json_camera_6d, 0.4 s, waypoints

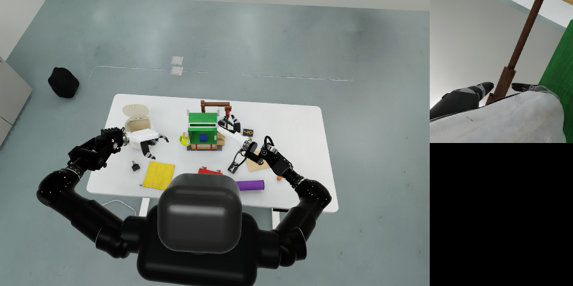R 64 -121 1127, 3 -82 58, -93 19 32, 25, tips -25 136 200, -32 178 214, -39 127 163, -60 130 156, -82 134 150. L -245 32 1110, 56 70 45, 54 -72 44, 86, tips 26 92 187, 24 210 191, 37 127 148, 58 132 141, 79 136 135. Camera 1099, -1 -47 -88
{"right": {"position": [0.064, -0.121, 1.127], "rotation": [0.369, 0.547, 0.751, -0.929, 0.187, 0.320], "gripper": 0.025, "thumb": [-0.025, 0.136, 0.200], "index": [-0.032, 0.178, 0.214], "middle": [-0.039, 0.127, 0.163], "ring": [-0.060, 0.130, 0.156], "little": [-0.082, 0.134, 0.150]}, "left": {"position": [-0.245, 0.032, 1.110], "rotation": [-0.626, 0.008, 0.780, 0.539, -0.718, 0.440], "gripper": 0.086, "thumb": [0.026, 0.092, 0.187], "index": [0.024, 0.210, 0.191], "middle": [0.037, 0.127, 0.148], "ring": [0.058, 0.132, 0.141], "little": [0.079, 0.136, 0.135]}}

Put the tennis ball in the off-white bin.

{"right": {"position": [0.065, -0.106, 1.116], "rotation": [0.368, 0.547, 0.752, -0.929, 0.186, 0.320], "gripper": 0.031, "thumb": [-0.025, 0.136, 0.200], "index": [-0.032, 0.178, 0.214], "middle": [-0.039, 0.127, 0.163], "ring": [-0.060, 0.130, 0.156], "little": [-0.082, 0.134, 0.150]}, "left": {"position": [-0.173, -0.028, 1.203], "rotation": [-0.800, 0.050, 0.598, 0.179, -0.931, 0.317], "gripper": 0.084, "thumb": [0.026, 0.092, 0.187], "index": [0.024, 0.210, 0.191], "middle": [0.037, 0.127, 0.148], "ring": [0.058, 0.132, 0.141], "little": [0.079, 0.136, 0.135]}}
